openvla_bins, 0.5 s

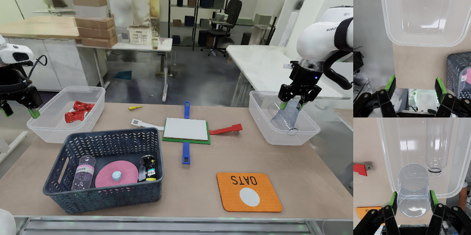R 461 -40 708, -5 79 61, 100 3 4, 64. L -482 -7 549, -5 79 61, 100 4 2, 73. Camera 555, 5 -79 -61

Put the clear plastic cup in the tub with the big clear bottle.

127 136 135 128 128 128 196 128 128 128 128 128 128 223
